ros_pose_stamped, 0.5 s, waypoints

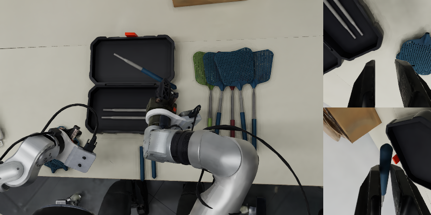R 368 -77 155, 91 0 -42, -36 48 -80, 12. L 244 150 127, 25 -1 -97, -80 57 -21, 23. Camera 145 -201 864, 22 17 -96, 2 -98 -17
right_pose: {position: {x: 0.3676, y: -0.0769, z: 0.1548}, orientation: {x: -0.428, y: 0.724, z: -0.274, w: 0.466}}
right_gripper: {position: 0.0117}
left_pose: {position: {x: 0.2437, y: 0.1505, z: 0.1271}, orientation: {x: -0.462, y: 0.878, z: -0.061, w: 0.110}}
left_gripper: {position: 0.0229}

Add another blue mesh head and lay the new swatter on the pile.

right_pose: {position: {x: 0.3682, y: -0.0761, z: 0.1563}, orientation: {x: -0.423, y: 0.724, z: -0.273, w: 0.471}}
right_gripper: {position: 0.0000}
left_pose: {position: {x: 0.1973, y: 0.1926, z: 0.0749}, orientation: {x: -0.457, y: 0.878, z: 0.060, w: 0.129}}
left_gripper: {position: 0.0240}
